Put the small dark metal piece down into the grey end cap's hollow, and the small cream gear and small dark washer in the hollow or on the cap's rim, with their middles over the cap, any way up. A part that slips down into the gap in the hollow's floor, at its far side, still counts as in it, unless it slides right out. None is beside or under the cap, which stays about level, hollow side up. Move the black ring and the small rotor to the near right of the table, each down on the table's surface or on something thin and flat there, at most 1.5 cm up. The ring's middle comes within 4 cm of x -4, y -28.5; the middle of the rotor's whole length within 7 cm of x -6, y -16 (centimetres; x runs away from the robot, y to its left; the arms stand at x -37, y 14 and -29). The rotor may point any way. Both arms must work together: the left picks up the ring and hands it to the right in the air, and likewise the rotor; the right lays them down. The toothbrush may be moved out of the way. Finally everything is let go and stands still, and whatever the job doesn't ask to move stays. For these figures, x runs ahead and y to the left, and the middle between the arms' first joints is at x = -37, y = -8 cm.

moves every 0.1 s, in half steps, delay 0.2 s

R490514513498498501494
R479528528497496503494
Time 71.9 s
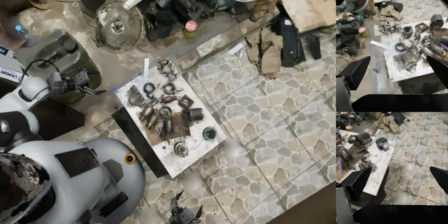C578 R535757211551558563578499438099e414712125 L431760343576558531536502407098e313713255

R461552556493490504485
R449568573491486505488e539498478
R438576585491484508478e553504476
R436580582489484509484
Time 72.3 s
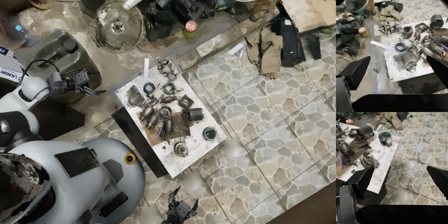C578 R530765217548562562581497441088e417713124 L431760343576558531536502407098e313713255

R435584585488480510479
R437584584485478510487
R448570572484480508485
R456558560486482509491e598530499
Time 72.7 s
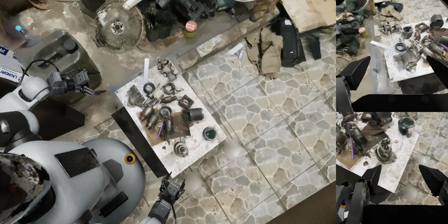C578 R518781233537570561587497451065e429717122 L431760343576558531536502407098e313713255

R467546548488484507489e669482466
R468546540487484506493
R466546534484480506490
R463546536485482507492e671474524
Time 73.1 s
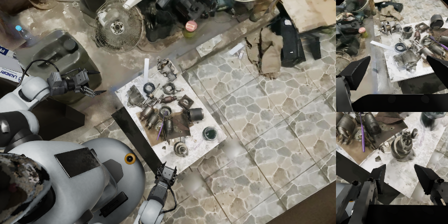C578 R511791245526577558592498461051e453720121 L431760343576558531536502407098e313713255

R473544533487482506489
R471544534487484506493
R481546534488486505491e608496561
R484548534490486503494
